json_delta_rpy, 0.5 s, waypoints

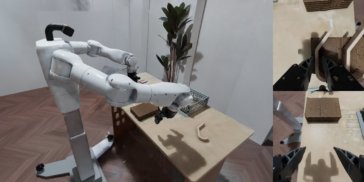R 451 -396 86, -2 42 -91, 100 4 0, 88. L 509 81 63, -1 -18 -98, -100 5 0, 23. Camera -51 -930 688, 44 75 -49, 86 -51 0

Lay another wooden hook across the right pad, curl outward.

{"right": {"position": {"x": 0.0, "y": 0.2, "z": -0.2}, "grip": 1.00}, "left": {"position": {"x": -26.6, "y": 62.5, "z": 45.6}, "rotation": {"roll": -4.8, "pitch": -0.1, "yaw": 0.4}, "grip": 0.31}}
